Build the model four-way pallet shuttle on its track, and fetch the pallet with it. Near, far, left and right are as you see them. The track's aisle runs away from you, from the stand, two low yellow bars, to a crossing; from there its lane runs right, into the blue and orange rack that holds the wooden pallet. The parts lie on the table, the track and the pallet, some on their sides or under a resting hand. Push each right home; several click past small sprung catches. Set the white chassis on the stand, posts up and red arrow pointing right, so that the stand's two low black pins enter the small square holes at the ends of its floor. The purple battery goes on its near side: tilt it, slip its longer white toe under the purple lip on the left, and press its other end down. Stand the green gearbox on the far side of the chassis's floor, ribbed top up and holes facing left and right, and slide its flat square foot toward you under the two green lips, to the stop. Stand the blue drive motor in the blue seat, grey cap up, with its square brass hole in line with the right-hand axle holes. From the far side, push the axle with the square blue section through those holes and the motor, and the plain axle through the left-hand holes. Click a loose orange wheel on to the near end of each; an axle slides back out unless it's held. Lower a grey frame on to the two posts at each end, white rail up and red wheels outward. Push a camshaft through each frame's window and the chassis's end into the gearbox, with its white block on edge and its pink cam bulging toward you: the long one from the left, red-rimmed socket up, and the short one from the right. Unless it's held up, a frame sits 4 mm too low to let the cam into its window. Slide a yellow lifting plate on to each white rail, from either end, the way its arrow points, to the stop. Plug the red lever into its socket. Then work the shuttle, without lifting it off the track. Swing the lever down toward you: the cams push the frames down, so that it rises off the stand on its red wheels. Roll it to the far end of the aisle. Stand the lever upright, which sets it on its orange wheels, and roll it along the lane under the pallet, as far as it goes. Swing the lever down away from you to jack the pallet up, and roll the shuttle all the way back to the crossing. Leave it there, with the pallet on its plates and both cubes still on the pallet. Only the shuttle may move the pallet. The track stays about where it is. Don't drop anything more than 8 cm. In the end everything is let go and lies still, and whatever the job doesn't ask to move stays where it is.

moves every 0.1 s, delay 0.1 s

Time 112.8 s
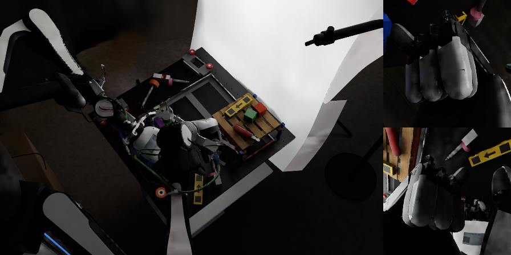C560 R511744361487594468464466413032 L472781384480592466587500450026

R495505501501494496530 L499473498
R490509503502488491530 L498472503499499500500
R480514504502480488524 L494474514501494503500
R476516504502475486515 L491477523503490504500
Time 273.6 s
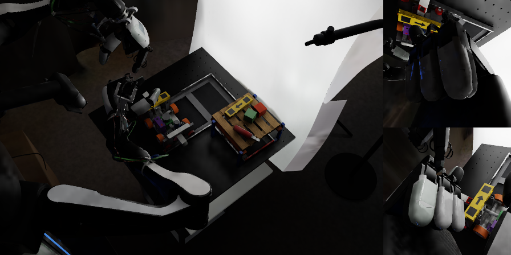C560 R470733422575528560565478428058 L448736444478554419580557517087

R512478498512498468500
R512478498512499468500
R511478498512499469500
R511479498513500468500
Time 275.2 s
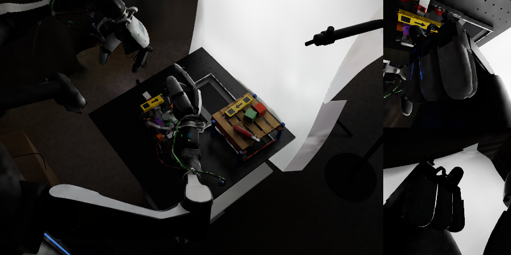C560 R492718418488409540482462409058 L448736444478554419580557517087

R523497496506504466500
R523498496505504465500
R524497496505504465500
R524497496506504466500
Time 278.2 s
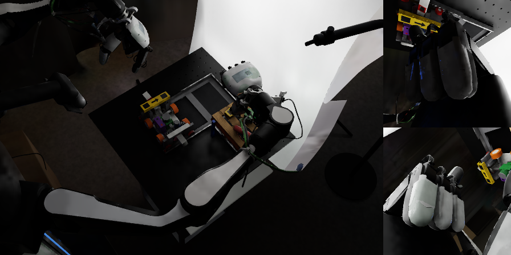C560 R532735410451586514532533411058 L448736444478554419580557517087

R507526500493484472500
R505526501493482472500
R504521501493485478500
R503517500494487482500
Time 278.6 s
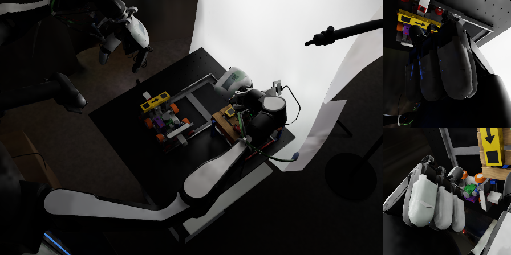C560 R535745410484599498558507419059 L448736444478554419580557517087

R502509501497493490500
R500503500499498497500
hold
hold
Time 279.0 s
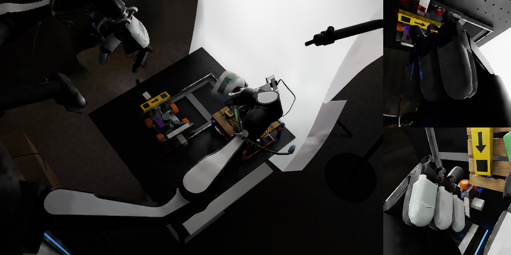C560 R535747410494600495564500423059 L448736444478554419580557517087

hold
hold
R497502505500499502477
R496504510501498504477
R497510510501498503482
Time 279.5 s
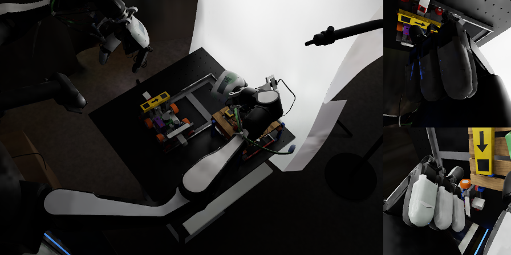C560 R536747411492600496564502423046 L448736444478554419580557517087

R496515506500499502493
R497516502
R499513501
R500507501
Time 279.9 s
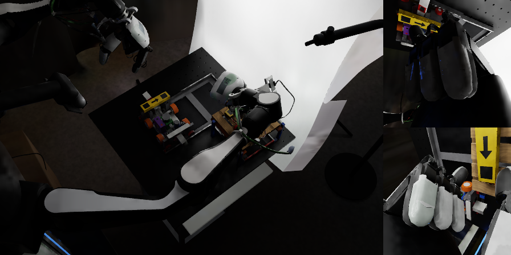C560 R535752413490599496565503424039 L448736444478554419580557517087

R500507500
R500508500
R500510499
R500508499
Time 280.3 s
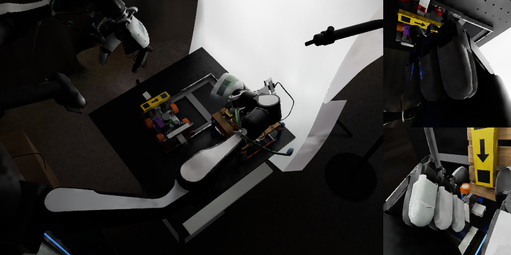C560 R534754413490599496565503424039 L448736444478554419580557517087

R500506500499501500463
R500504500500501500463
R501503501500500500477
R501503499500500500484
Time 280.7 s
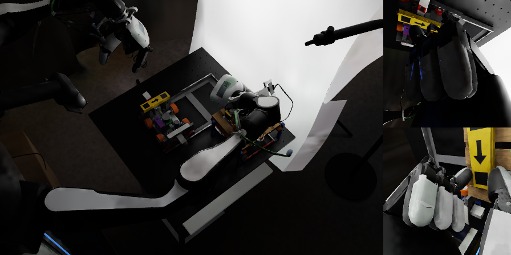C560 R535755413490599496565504424021 L448736444478554419580557517087

R500503499499500500484
R500503499499500500484
R501502499
R500502499
R499502499
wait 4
R499491499 L505502497496494502500
R498480499 L510503494492489504500
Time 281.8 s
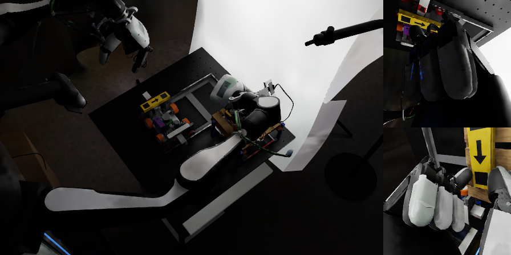C560 R534755413490599495564503423021 L448736443481552417579558518087

R490472500 L516505491488483507500
R484468503503501499490 L521506489485479508500
R467477502503502499490 L523507488484479509500
R454487500503503500490 L523507488484478509500
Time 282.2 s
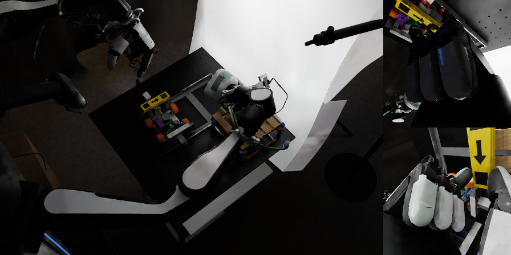C560 R527748414490599494563502422021 L455737438501533406566571525087

R454505497502503500490 L523506487485478509500
R459519496502503500490 L522507487485478509500
R473532494501504500490 L522507487484478508500
R483536493500504501490 L522507487484478508500
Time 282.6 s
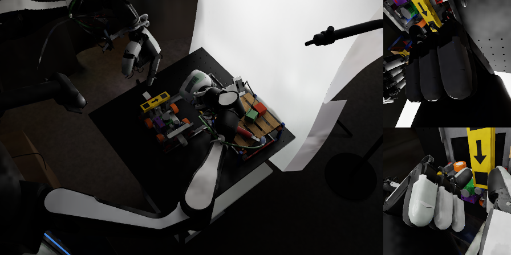C560 R510755413491599496561502421021 L464739433530513406547584526087

R489527494 L521507486484478509500
R492517495 L520507485484479509500
R495504499 L516506487487484507500
R498498501 L512506489490487505500
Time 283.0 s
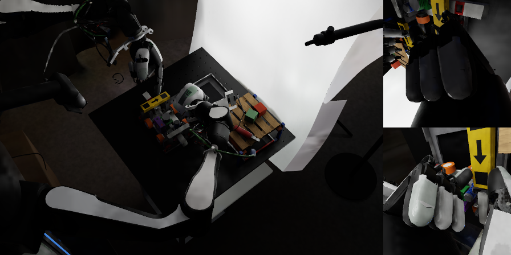C560 R507764411490599495558502419021 L472741428557498418529594518087

R499496501 L507504494495493503500
R500496502 L501502497
R500496502
R500496502
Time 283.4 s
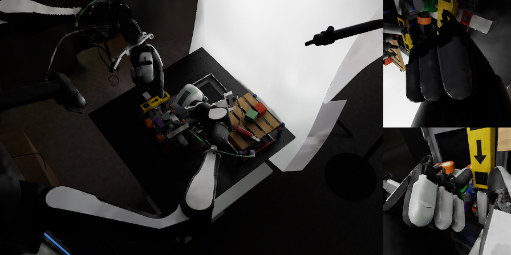C560 R507765411489599495559502419021 L474742426562496422525596516087

R500496502
R501497501
R501497501
hold
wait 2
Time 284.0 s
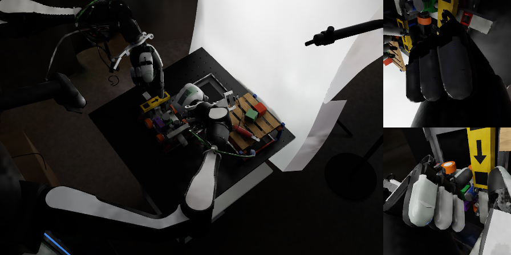C560 R507764411489599496558503419021 L474742426562496422525596516087

hold
R497500498
R495499497501501499490
R495499496
R495500495
R495501494
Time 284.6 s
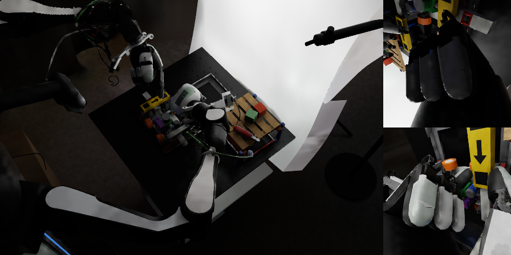C560 R505763410490599497558503419021 L474742426562496422525596516087

R496501495
R495502495
R495502495
R496502495
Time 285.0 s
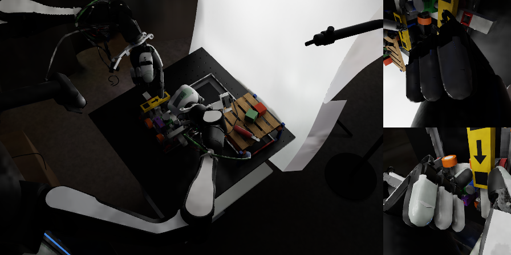C560 R503763409490599497558504419021 L474742426562496422525596516087

R495502495
R494502495
R494502495
R494502494
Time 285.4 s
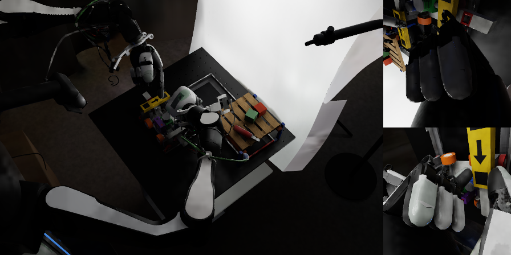C560 R502763408491600498557503418021 L474742426562496422525596516087

R492502493
R491502493
R500500500500500500490
R500500500
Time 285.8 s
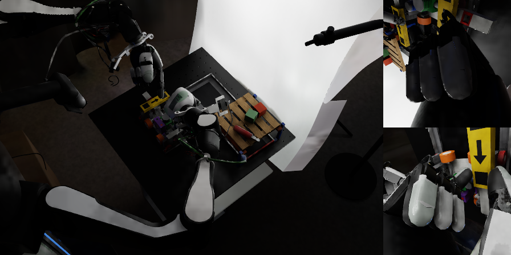C560 R501763407491600498557503418021 L474742426562496422525596516087

hold
hold
R502501501499500501490
R504501503
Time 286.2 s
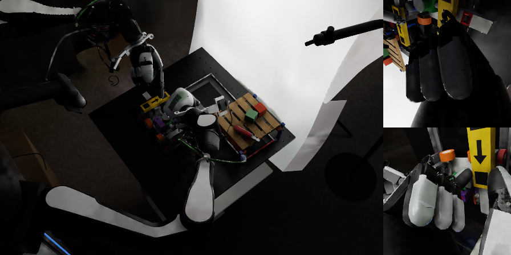C560 R501763407491600498557503418021 L474742426562496422525596516087

R505501505499499501490
R503501504
R502500503
R501500502
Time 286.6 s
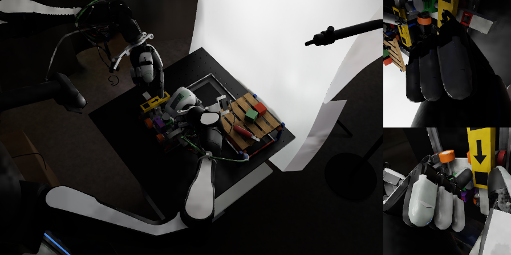C560 R502763407489599496558503418021 L474742426562496422525596516087

R502500501
R502500501
R502500501
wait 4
R499501500
R498501498500501499490
R496502496
R493502494
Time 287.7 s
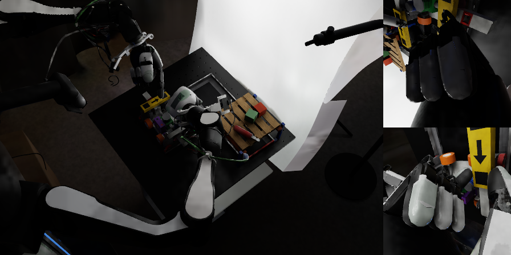C560 R502763408491600497557503418021 L474742426562496422525596516087

R492502494
R491502493
R490502492
R490502492
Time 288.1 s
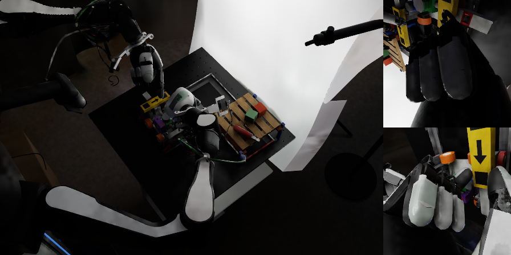C560 R501763407492600498556503417021 L474742426562496422525596516087

R490502493
R490502492
R490502492
R490502492
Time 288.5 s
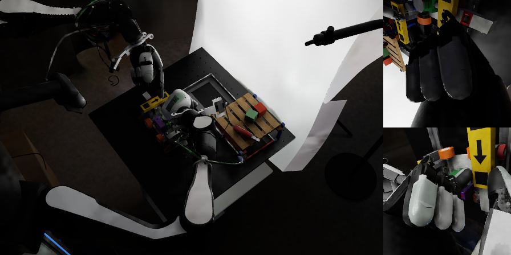C560 R499763405492600498556503417021 L474742426562496422525596516087

R490502492
R490502493
R490502492
R490502492
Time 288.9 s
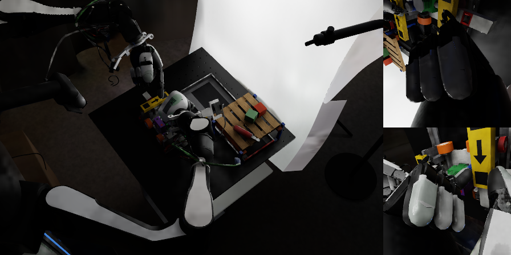C560 R497763404492600498556503417021 L474742426562496422525596516087

R490502492
R490502492
R490502492
R490502492
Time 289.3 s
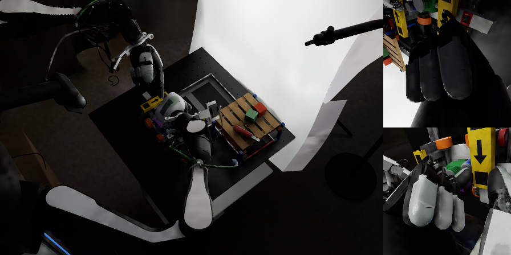C560 R494763402492600498556503417021 L474742426562496422525596516087

R490502492
R490502492
R491502492
R490502492
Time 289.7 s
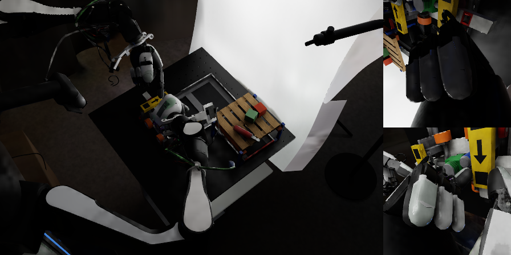C560 R492763401492600498556503418021 L474742426562496422525596516087

R490502492
R490502492
R490501492
R490501492
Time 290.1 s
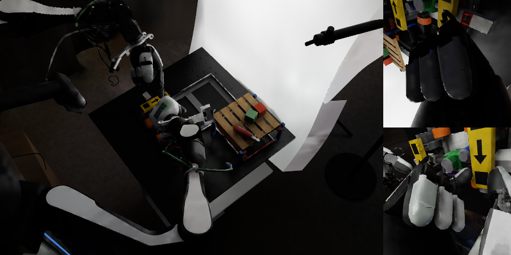C560 R490763399492600498556503417021 L474742426562496422525596516087

R490502492
R490502492
R489502492
R490502492
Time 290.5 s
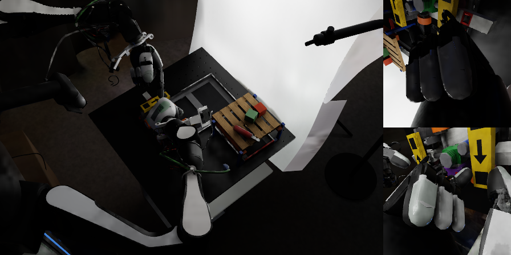C560 R488763398492600498556503417021 L474742426562496422525596516087

R492502494
R494501495
R495501496
R495501496
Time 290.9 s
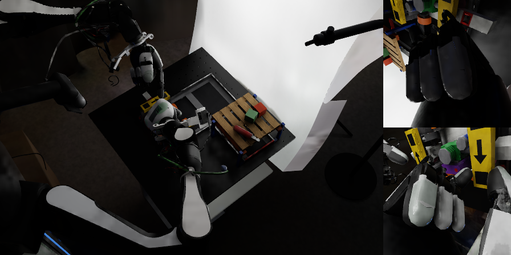C560 R488763397492600498556503418021 L474742426562496422525596516087

R495501496
R495502497
R497501498
R498501499
R499501499
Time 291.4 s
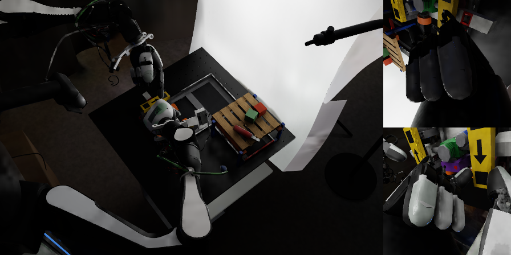C560 R486763397491600497557503418021 L474742426562496422525596516087

hold
R500501500500500500518
R500501500500500500518
R500501499499500501514
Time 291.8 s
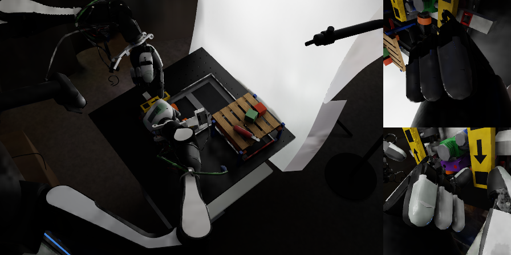C560 R486763396490599497557503418022 L474742426562496422525596516087

R500500500500500500508
R500499501500500500507
R501499501500500500506
R501499501500500500505
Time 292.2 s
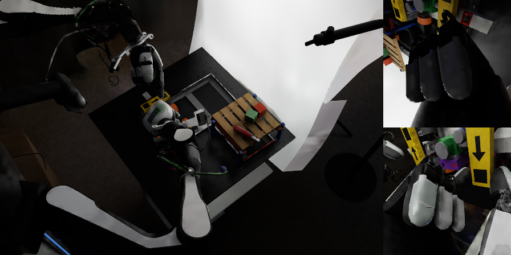C560 R486764396489599496557503418027 L474742426562496422525596516087

R501500501500500500505
R501500501501500500505
R500499501500500500505
R499500499500500500505
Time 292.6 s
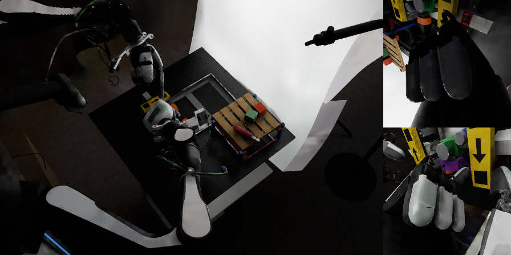C560 R486764396489599496557503418027 L474742426562496422525596516087

hold
hold
hold
hold
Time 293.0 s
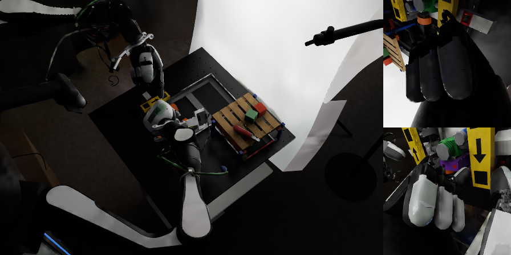C560 R486763396490599497557503418027 L474742426562496422525596516087

R500501500500500500478
R500502501500500500478
R500501501500500500485
R501501500499500500490
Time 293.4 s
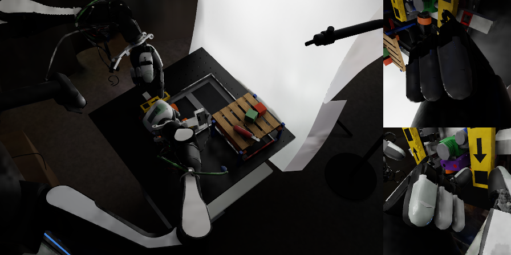C560 R486763396490599497557503418022 L474742426562496422525596516087

R499501499500500500490
R499501499500500500490
R498501498
R498501498
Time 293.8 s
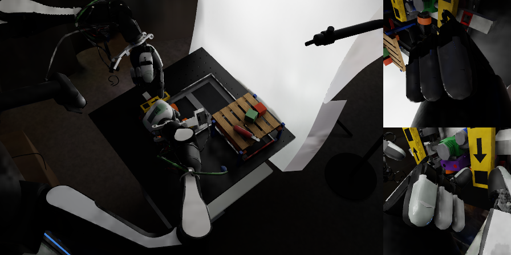C560 R486763396490599497557503418022 L474742426562496422525596516087

R499501498
R499501498
hold
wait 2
R501501499500500500520
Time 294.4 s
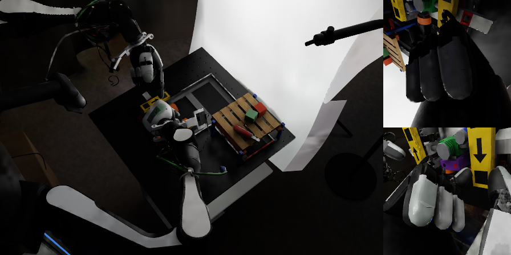C560 R486763396490599497557503418022 L474742426562496422525596516087

R502501500500500500520
R501501500499500500514
R501499501500500500509
R502498503501500499507
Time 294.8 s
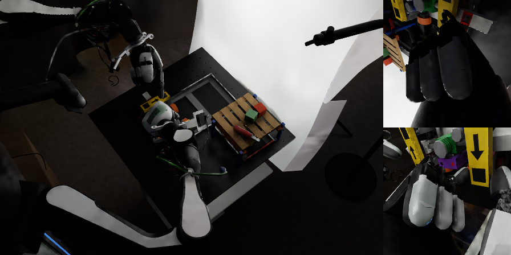C560 R485764395489599496557503418029 L474742426562496422525596516087

R502498503501500500506
R502498502501500500505
R502499502501500500505
R501499502500500500505
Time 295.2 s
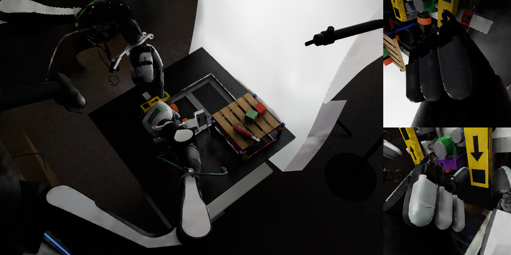C560 R486764396490599496557503418030 L474742426562496422525596516087

R501499501500501500505
hold
hold
hold
